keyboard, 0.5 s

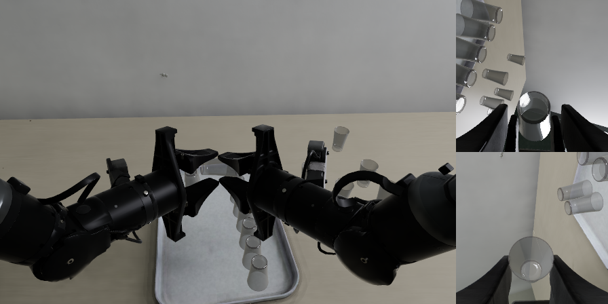R -3 311 346, -66 22 72, 2 96 -28, 32. L -36 312 348, 66 21 72, 1 -96 27, 43. Camera 462, -1 63 78, 100 2 0

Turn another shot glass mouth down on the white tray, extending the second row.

R> x3 L> x8
